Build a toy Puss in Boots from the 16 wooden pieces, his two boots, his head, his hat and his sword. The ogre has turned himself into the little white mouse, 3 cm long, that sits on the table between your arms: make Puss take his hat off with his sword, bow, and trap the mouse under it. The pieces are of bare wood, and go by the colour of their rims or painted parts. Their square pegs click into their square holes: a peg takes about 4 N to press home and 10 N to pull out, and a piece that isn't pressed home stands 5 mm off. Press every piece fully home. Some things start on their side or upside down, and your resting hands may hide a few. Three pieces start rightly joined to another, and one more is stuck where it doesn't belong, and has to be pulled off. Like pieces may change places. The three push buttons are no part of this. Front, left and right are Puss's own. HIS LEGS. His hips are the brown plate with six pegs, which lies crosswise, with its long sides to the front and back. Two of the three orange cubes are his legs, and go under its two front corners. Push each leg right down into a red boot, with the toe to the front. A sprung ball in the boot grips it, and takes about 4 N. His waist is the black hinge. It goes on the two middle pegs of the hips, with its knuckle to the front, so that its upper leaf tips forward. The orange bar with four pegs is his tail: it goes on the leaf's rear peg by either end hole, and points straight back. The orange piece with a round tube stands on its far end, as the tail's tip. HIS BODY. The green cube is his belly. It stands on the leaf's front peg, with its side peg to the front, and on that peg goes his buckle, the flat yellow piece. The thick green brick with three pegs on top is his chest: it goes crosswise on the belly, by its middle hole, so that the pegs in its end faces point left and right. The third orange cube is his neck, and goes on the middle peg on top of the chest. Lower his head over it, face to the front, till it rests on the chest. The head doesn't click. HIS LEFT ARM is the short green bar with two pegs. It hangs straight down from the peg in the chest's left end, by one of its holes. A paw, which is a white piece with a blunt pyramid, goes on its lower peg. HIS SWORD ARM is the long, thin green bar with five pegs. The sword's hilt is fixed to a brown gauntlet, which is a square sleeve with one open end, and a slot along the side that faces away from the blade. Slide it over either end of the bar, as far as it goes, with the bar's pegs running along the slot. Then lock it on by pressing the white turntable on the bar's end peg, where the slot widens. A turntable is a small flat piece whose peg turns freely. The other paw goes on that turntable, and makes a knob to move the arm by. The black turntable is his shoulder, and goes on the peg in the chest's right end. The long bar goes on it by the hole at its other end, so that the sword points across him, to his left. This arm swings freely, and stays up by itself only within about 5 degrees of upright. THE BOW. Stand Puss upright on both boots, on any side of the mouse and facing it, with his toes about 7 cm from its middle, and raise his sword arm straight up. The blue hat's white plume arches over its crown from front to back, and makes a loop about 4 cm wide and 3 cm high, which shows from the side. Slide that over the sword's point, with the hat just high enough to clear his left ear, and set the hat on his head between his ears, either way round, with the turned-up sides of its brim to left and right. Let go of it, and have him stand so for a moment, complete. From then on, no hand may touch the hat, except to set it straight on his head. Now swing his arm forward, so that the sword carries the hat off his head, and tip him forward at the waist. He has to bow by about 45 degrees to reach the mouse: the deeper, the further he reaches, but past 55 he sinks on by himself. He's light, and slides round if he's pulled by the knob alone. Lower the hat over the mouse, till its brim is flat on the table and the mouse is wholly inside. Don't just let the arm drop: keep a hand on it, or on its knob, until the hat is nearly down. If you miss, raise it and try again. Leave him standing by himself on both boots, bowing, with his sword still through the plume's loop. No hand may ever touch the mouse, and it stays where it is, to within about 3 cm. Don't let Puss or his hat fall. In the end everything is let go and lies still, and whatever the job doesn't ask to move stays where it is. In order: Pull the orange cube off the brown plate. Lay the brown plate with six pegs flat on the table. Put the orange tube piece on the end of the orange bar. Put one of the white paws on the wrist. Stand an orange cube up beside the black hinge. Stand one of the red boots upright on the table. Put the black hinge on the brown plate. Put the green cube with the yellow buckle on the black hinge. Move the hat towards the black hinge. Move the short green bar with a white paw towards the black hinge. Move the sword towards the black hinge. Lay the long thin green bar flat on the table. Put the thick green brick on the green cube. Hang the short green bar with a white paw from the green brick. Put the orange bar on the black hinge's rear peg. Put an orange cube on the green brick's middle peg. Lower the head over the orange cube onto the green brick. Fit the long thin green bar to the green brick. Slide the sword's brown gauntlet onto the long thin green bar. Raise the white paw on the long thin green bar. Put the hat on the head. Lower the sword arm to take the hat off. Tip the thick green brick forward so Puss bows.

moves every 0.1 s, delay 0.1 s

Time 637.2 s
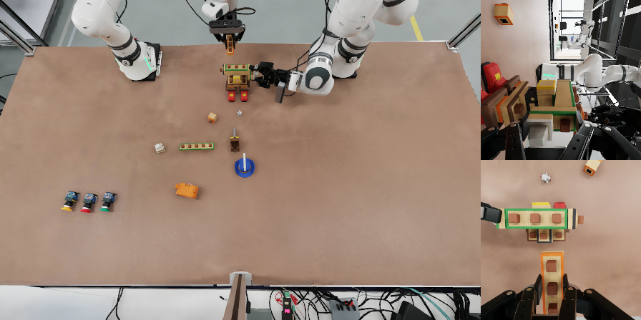C571 R486685445503600500400503500031e378563454 L504698423403501525499400499064e595579415

R513503491501500501490
R513503492
R513503492
R512503493
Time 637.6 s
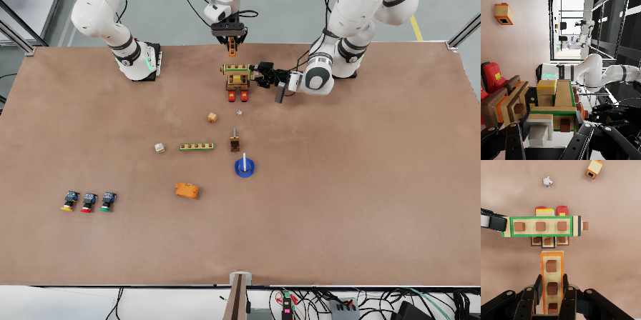C571 R488685442503600500400503501031e380563453 L504698423403501525499400499064e595579415

R510503496
R508503498
R507503499
R506503499
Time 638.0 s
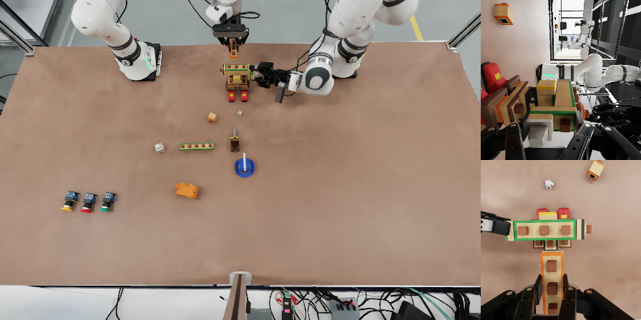C571 R489686441503600500400503502031e382564453 L504698423403501525499400499064e595579415

R506502499
R505502499
R504502500
R503502500
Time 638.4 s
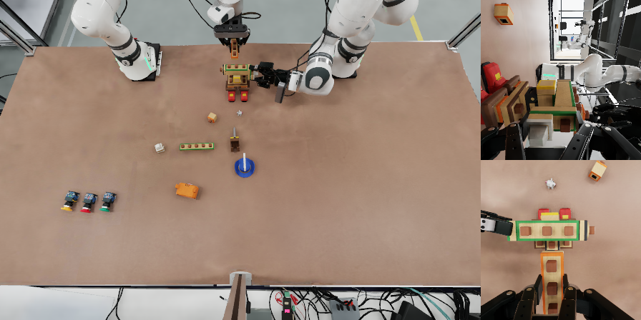C571 R490686441502600500400502500031e383564452 L504698423403501525499400499064e595579415

hold
hold
R499499502
R498498502
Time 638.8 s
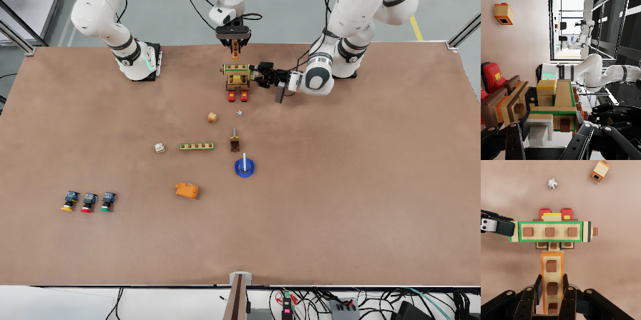C571 R491687441502600500400502499031e385565452 L504698423403501525499400499064e595579415

R498498502
R498498502
R498498502
R498498502
R498498502
R500509501500502500490
R501517500
R503524500
R504528499
R506526499500503499490
R506523497500503499490
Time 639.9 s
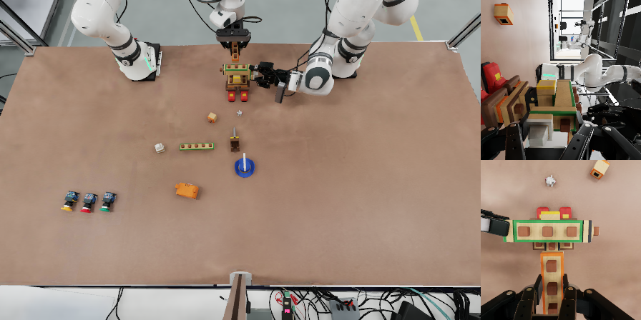C571 R491691441500600501400500499031e387565451 L504698423403501525499400499064e595579415

R505520495500503498490
R505517494500503498490
R504516494499503498490
R503513495
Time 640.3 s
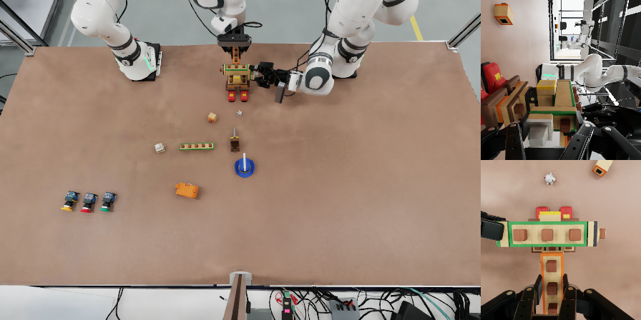C571 R491695440500600501400500500031e389566451 L504698423403501525499400499064e595579415

R503513496
R503513495
R503513495
R503513495
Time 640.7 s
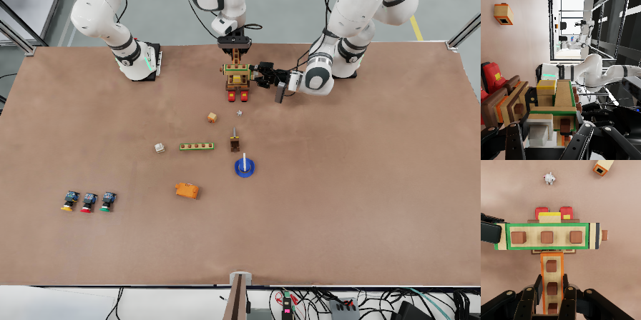C571 R491696440500600501400500501031e390566450 L504698423403501525499400499064e595579415

R503511495
R503510495
R502509496
R502508496
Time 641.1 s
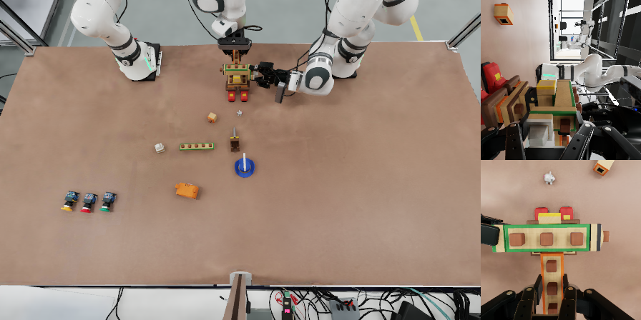C571 R491697439500600501400500501031e391567450 L504698423403501525499400499064e595579415

R502508496
R502508496
R501506497
R501503498
